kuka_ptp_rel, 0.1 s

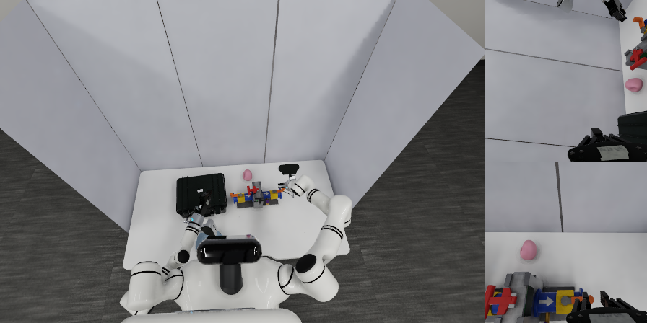R joints 51 77 -148 -63 64 38 40, 523 -274 171, 50 3 -86, 7 -100 0, 25. L joints 7 -113 129 94 -70 17 -226, 437 114 291, 95 -31 -9, -15 -17 -97, 0. Camera -125 -44 1376, 56 -1 -83, -4 -100 -2

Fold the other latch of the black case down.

R: GRIP(25.5)
L: PTP_REL {A1 -1.83, A2 -0.08, A3 1.68, A4 -0.24, A5 -5.90, A6 2.77, A7 5.00}
